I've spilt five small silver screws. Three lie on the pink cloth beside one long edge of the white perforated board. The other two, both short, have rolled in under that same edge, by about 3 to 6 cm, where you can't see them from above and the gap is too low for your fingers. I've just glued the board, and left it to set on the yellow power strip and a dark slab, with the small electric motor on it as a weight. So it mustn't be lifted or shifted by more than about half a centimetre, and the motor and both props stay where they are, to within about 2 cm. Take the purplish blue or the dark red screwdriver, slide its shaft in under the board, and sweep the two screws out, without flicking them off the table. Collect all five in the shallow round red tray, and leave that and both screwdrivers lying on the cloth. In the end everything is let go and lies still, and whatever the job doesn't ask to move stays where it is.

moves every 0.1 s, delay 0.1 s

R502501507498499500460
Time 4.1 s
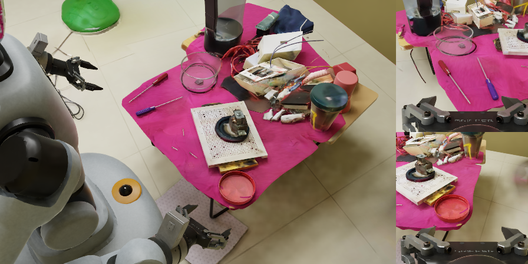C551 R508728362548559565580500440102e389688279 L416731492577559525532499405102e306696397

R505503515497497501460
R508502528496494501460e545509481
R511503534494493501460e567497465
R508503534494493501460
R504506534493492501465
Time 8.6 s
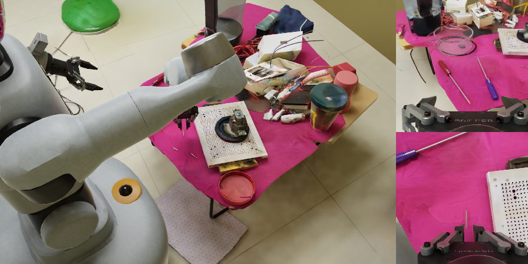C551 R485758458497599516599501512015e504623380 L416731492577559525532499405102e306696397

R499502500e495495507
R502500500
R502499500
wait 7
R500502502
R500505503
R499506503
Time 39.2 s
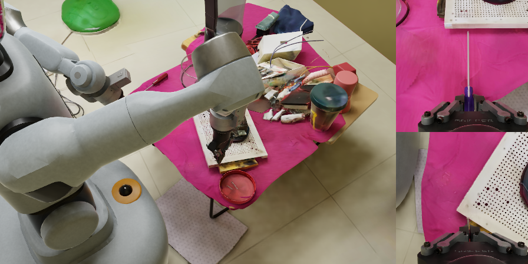C551 R516752417499600498569502572002e508609359 L456759461549586510524498403016e342677498

R529508483500503499499 L501512498e509498504
R527513483 L499506499e507493506
R516511487 L499501502
R509514491500502500499 L498502502
R507517495 L498502501
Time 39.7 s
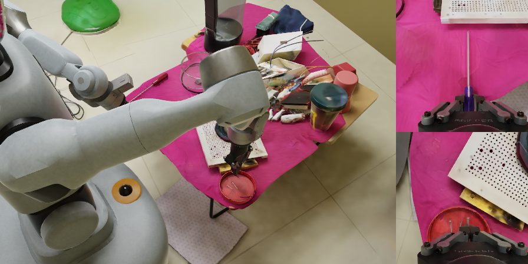C551 R526756411500600499571501570002e510611355 L457761460549587510524498403016e345677499

R505514494500502500499 L499502501
R504510496 L499502501e505493505
R504508498 L499502501e506491506
R503507498500501500514 L499501502
R502505498500500500513e502506497 L499501501
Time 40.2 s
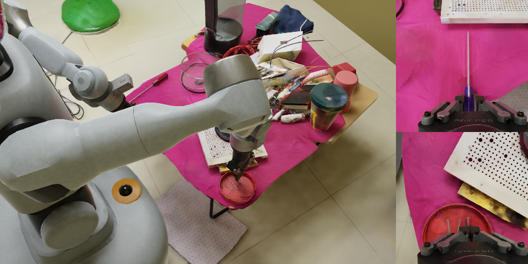C551 R527762410499600499573501569004e511615355 L457762460549587510524498403016e346675500

R501501499500500500510 L499502501
R500498500 L499502501
R500494501 L499502502
R501491501 L499501502e504493504
R502490502 L499501501e504493504
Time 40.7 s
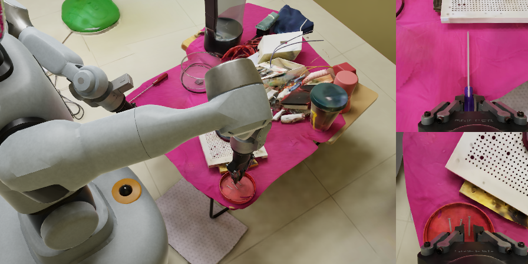C551 R527762409499600499573501569014e512616354 L457762460549587510524497403016e347675500

R502491502 L499501501
R501491501 L498502501
R501491501 L499501501
R501492501
R501494501
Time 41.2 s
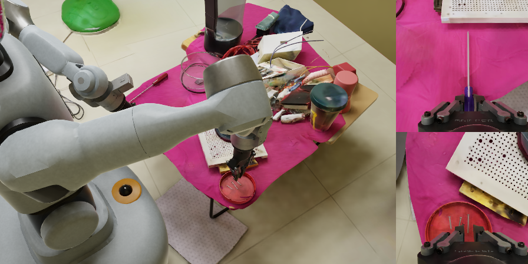C551 R527758409499600499573501569014e511613353 L457762460549587510524498403016e348673501

R501496501 Le503495503
R501498501 Le503495503
R501498501
R501498501 L499501500
R501498501 L499501501
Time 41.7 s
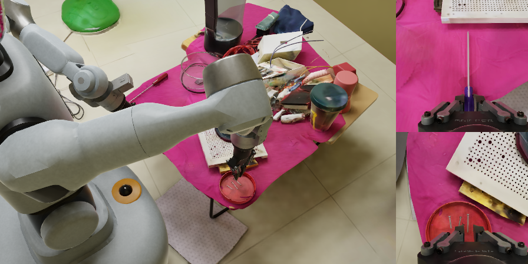C551 R528757409499600499573501569014e511613352 L457762460549587510524498403016e349672502

R501498501
R501498501
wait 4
L507501502
L515501503499500501490
L527500506
L536498509500500501490
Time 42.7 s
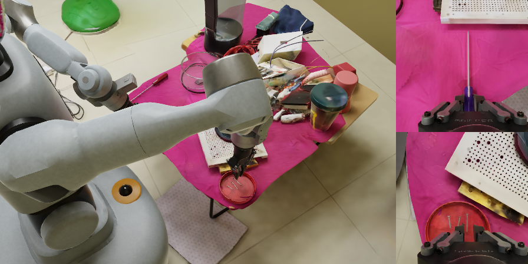C551 R528757410499600499573501568014e511612352 L462763461547588509524497403016e353674502

L527498508
L524500507501499501490
L523504505500499504490
L523502495499500503490e534500502
L517500489500500503490e532497502
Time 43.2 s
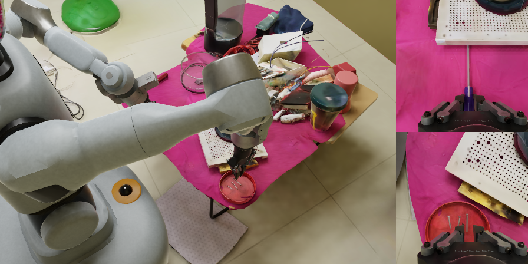C551 R528757410499600499573501568014e511612352 L474763463544590508525497403016e366678502

L511501478500501503490
L510501471
L511501470499500502490
L513501470499500503490e535505493
L514500474499502502490e533500495
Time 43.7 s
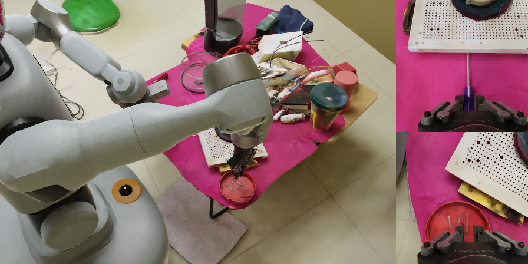C551 R528757410499600499573501568014e511612352 L480764449539592507525497403016e380680500

L512500478500503502490
L506501491500508503490
L503500499500514502490
L501500514501516502490e500469514
L500500516501519503490e501463515
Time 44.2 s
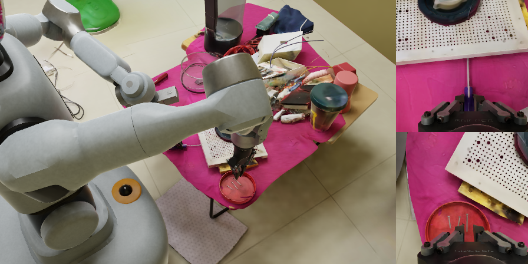C551 R528757410499600499573501568014e511612352 L483764444537593499507496400016e388675501

L502499521502519502490
L502500520501518502490
L502501518501519503490e519444509
L504500522503520503490e523445505
L505501521503519502490
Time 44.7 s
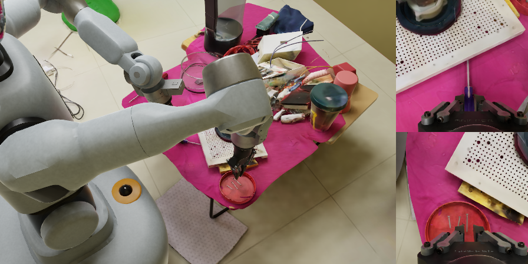C551 R528757410499600499573501568014e511612352 L485763451531594487470496405016e393655506

L505501519503518502490
L503502513502519503490e522469495
L503501509502519503490e527466492
L503501509504519502490
L502501507503519502490
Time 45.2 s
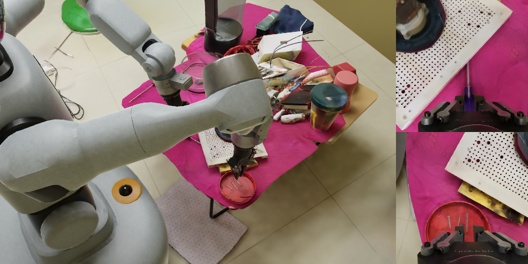C551 R528757410499600499573501568014e511612352 L487763456522596481439498421016e402639504

L497502500502516502490
L495501499503513502490e521477488
L486501489502509502490e516479490
L481500487503504502490
L477501482502501502490
